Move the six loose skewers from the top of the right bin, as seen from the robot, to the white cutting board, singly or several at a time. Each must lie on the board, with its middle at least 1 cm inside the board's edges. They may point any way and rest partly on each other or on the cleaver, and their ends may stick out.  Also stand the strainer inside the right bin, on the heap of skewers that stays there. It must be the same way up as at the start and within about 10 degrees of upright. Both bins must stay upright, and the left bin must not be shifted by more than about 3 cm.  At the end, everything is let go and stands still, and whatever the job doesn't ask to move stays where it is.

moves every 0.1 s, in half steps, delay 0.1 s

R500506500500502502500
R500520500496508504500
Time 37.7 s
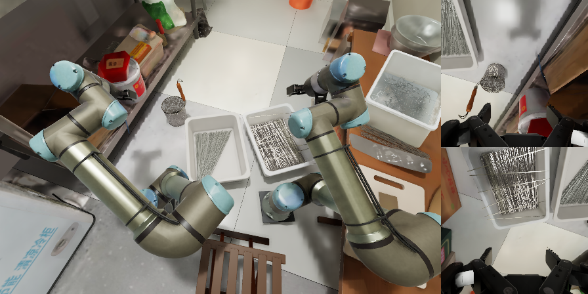C563 R578663392497586550400499495087 L396662383495586550400498493088

R502544500491518509500
R504568500487528513500
R504592498484536516500
R507608495480544518500
R509620487478550518500
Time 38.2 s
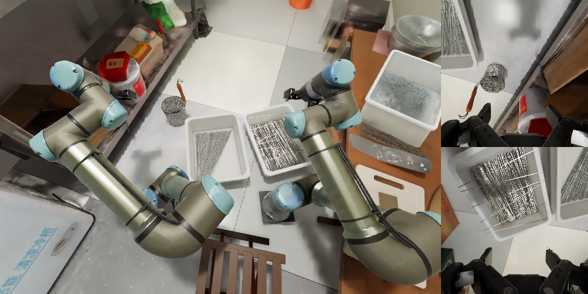C563 R578677391498590543402491515087 L396662383495586550400498493088

R512628481476556520500
R513636471474560517500
R516640465474564517500
R517638456474566515500
R519634450474566513500
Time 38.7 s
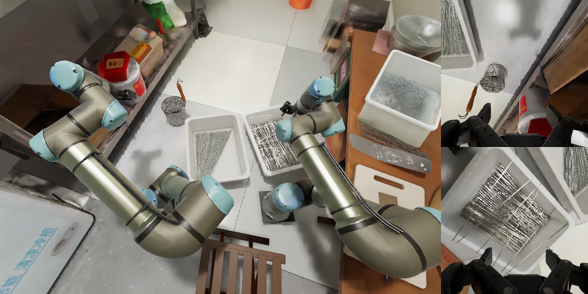C563 R581707386500597525421485559087 L396662383495586550400498493088

R520626444475564511500
R518616442477560508500
R516602441479556506500
R514586447481548504500
R511570453486540502500
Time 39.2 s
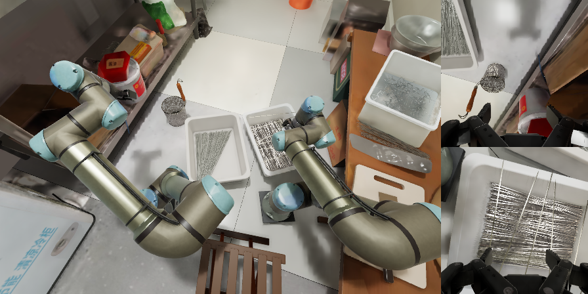C563 R585733373501600506458494591087 L396662383495586550400498493088

R508552463490530501500
R505532476494518501500
R503512490498508502500
hold
hold
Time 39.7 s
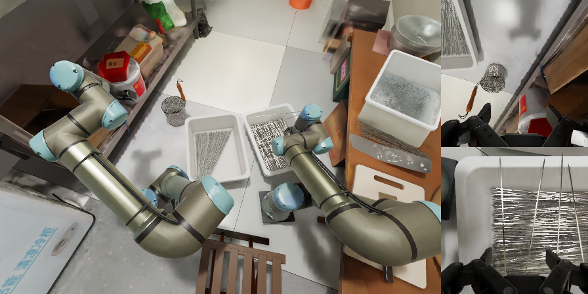C563 R587742367500600500475500597087 L396662383495586550400498493088

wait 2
R500506500 L506494505504494500500
R500510502 L511490509510488501500
R500512500 L519484514514480501500
R500512500 L521484514516478502500
R500510500 L519484514514480499500
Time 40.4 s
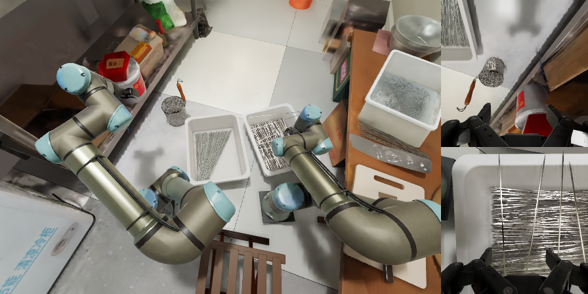C563 R587744367500600500475500597087 L398660385490583555401498485088

R500510500 L519484514514480499500
R500508500 L517484514514480501500
R500508500 L519484514514480501500
R500506500 L511490507510486501500
R500508500 L511490507510488501500
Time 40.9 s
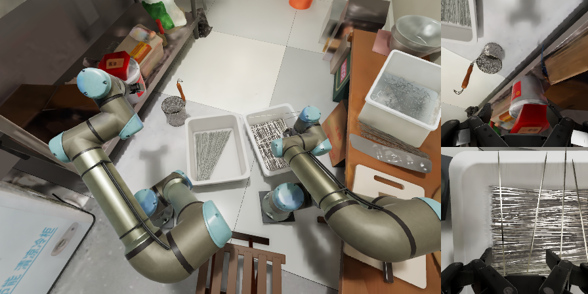C563 R587745367500600500475500597087 L402656388480577561405500469088

R500508500 L511492507510488501500
R500508500 L513488509510486501500
R500508500 L511490509508488499500
R500508500 L509492509508490501500
R500508500 L509494507508490501500
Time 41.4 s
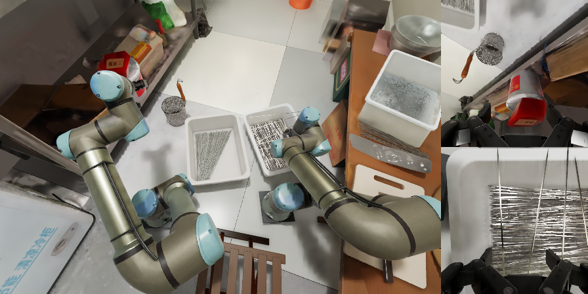C563 R587747367500600500475500597087 L404654390474572565408502461088

R500506500 L509494507506490501500
R500506500 L507494507506490499500
R500504500 L505494507504492498500
R500504498 L506494505506494501500
R500504498 L506496505504494500500
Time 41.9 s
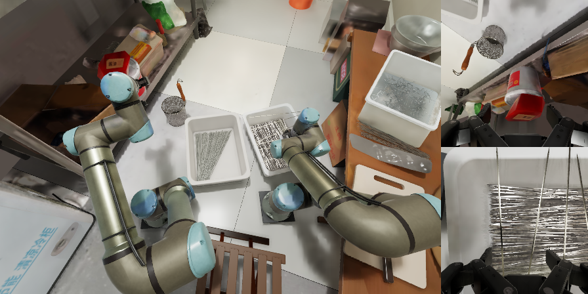C563 R587748367500600500475500597087 L406652391469569566411504454088

R500504500 L506496505504494500500
R500504500 L506496505504494500500
R500504500 L504494504
L504496502504496500500
R498502500 L502498502
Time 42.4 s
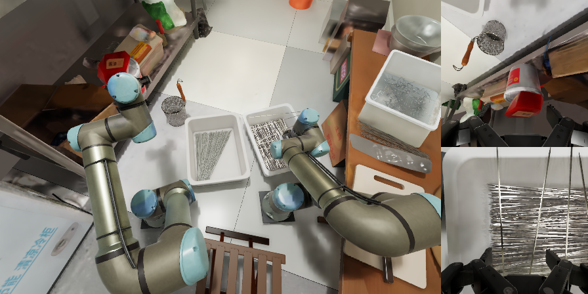C563 R587749367500600500475500597087 L407651392466566567413505451088

R500504500 L504496502502496500500
R500506500 L502498504502496500500
R500506500 L504496504
R500504500 L504496504504496500500
R500504500 L504498502
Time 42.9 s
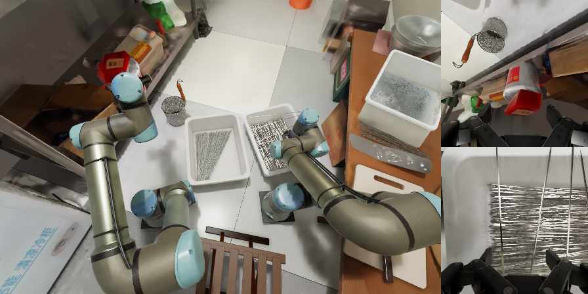C563 R587750367500600500475500597087 L408651392464565567414506449088

R500504500 L504498502504494500500
R500504500 L504498502
R500504500 L504498504504496500500
hold
hold
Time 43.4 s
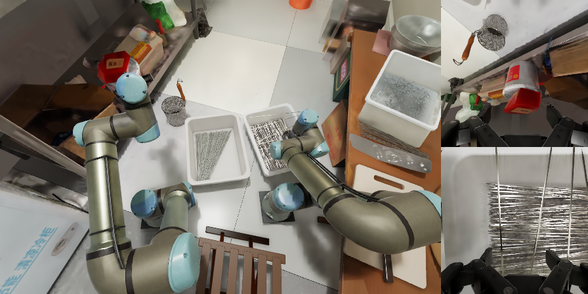C563 R587751367500600500475500597087 L408650393462563568416507446088

hold
hold
R500500500500500500460
R500498500500500500460
R500496500500500500460
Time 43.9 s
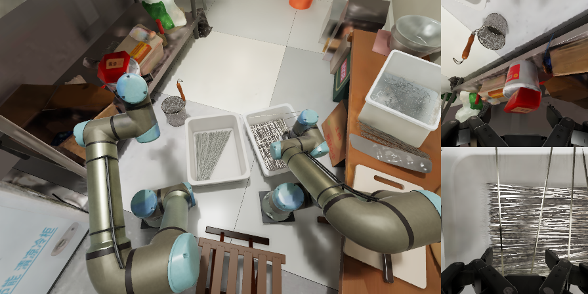C563 R587751367500600500475500597069 L408650393462563568416507446088

R500496500500500500460
R498494502500500500460
R498494502500500500460
R500494502500500500471
R500494502500500500486
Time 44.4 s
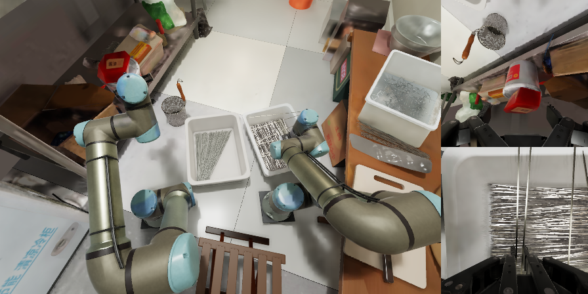C563 R587750366500600500475500597009 L408650393462563568416507446088

R500494502500500500495
R498494502500500500495
R500468502502500500495
R500442502
R508404501
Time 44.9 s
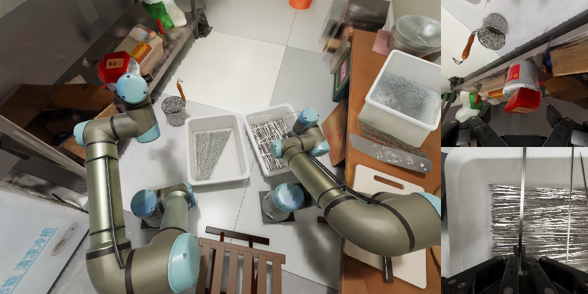C563 R587747366500600499475501597005 L408650393462563568416507446088

R514388499500504500495
R529382495500518500495
R537390492500534500495
R550396487502544500495
R554396488502544500495
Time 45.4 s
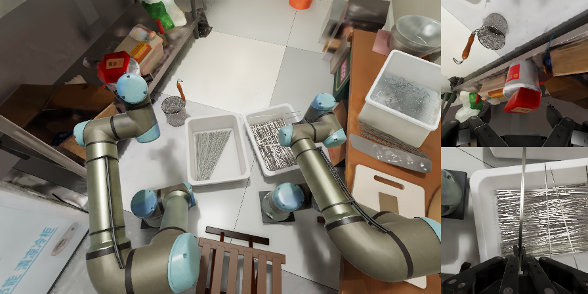C563 R593721365500600499492501600005 L408650393462563568416507446088

R558398484500542500495
R558398484500542500495
R560400484500544500495
R560400486500544500495
R560400486500544500495
